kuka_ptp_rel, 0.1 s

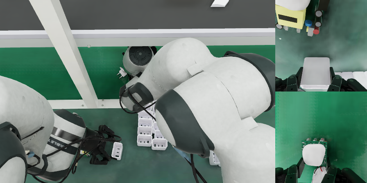R joints 31 36 -6 -122 -14 181 124, 592 28 21, 38 12 -92, -92 -8 -39, 48. L joints 3 6 -18 -166 -82 141 -14, 237 80 33, -13 -63 -77, 98 -21 0, 55. Camera 71 1 951, 41 -1 -91, -2 -100 0

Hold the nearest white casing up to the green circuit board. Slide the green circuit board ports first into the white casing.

R: PTP_REL {A1 -1.67, A2 -0.27, A3 0.30, A4 -1.31, A5 -1.44, A6 2.34, A7 0.02}
R: GRIP(8.7)
L: GRIP(15.4)
